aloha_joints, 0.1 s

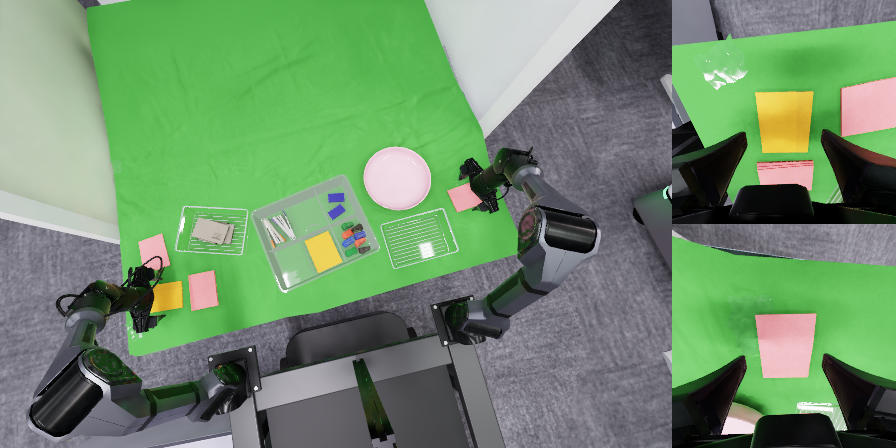R joints -26 116 -69 -1 47 58, 324 -467 32, 1 -1 -100, -99 -10 -1, 95. L joints 37 107 -53 -1 40 -51, 245 479 36, -1 1 -100, 100 -8 -1, 94. Camera 142 -2 884, 22 -6 -97, -24 -97 0
[0.639, 1.867, -0.922, -0.021, 0.706, -0.884, 0.94, -0.450, 2.031, -1.208, -0.019, 0.827, 1.010, 0.95]

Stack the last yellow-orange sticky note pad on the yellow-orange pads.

[0.643, 1.869, -0.920, -0.030, 0.695, -0.873, 0.95, -0.450, 2.031, -1.208, -0.019, 0.827, 1.010, 0.95]
